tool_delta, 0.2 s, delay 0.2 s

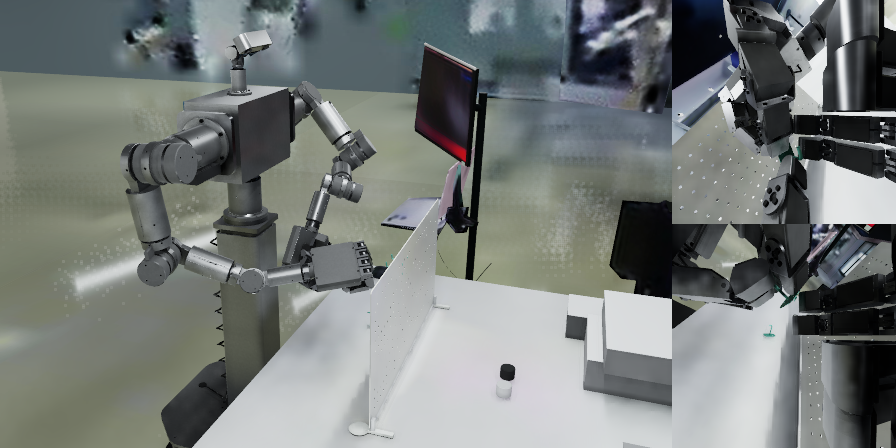R 45 784 1741, 16 75 64, -82 -26 51, 12, tips -111 -57 137, -101 -70 133, -77 -85 133, -51 -80 43, -35 -101 42. L 6 797 1751, 80 0 -61, -59 26 -77, 13, tips -109 65 134, -100 78 132, -76 93 132, -46 83 42, -29 104 40. Camera 1015, 0 34 94, 100 0 0

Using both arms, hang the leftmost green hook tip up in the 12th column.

R497498495504507500498i500500500r500500499l500500499 L502499500501504491497t500500500i500499500r500500499
